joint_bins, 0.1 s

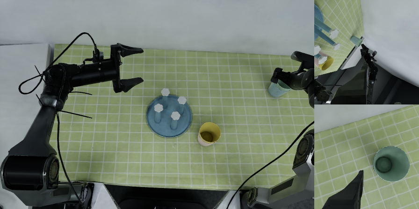R joints -18 102 -74 3 38 -3, 422 -438 143, 46 -14 -88, -31 -95 0, 99. L joints 1 87 -66 -81 63 -20, 364 105 306, 40 -87 -28, 56 0 83, 90. Camera -24 34 945, 38 1 -92, 4 -100 0

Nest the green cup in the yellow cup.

128 128 128 128 128 128 254 128 128 128 128 128 128 229
